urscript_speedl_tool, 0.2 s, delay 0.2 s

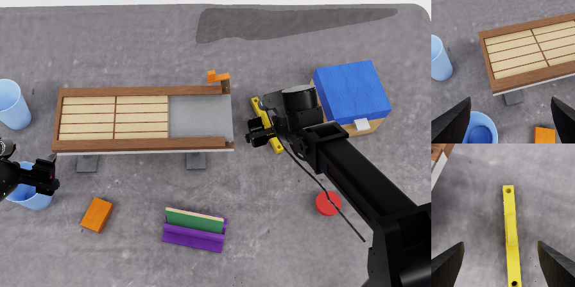R 157 839 461, -22 78 59, 94 2 33, 69. L -295 695 307, 17 64 75, 97 0 -23, 72. Camera 928, 3 90 43, 100 -4 0

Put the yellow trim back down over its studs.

speedl(in_tool([-0.004, 0.004, 0.004, -0.02, -0.03, 0.03]), a=5) # right
rq_move(52) # right
speedl(in_tool([0.000, 0.000, 0.000, 0.00, 0.00, 0.00]), a=5) # left
rq_move(47) # left
